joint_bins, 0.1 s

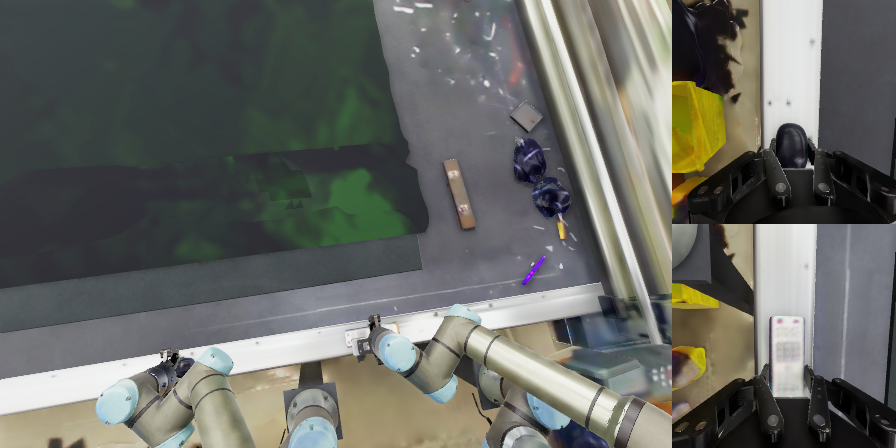R joints 135 -79 131 -141 -90 136, 201 86 17, 0 0 -100, 100 0 0, 56. L joints 133 -82 133 -141 -90 133, 199 676 16, 0 -1 -100, 100 2 0, 49. Camera 372 266 1057, 19 -11 -98, -14 -99 8

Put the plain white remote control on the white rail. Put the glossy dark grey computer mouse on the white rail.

128 127 128 129 128 128 236 128 128 127 130 128 128 218
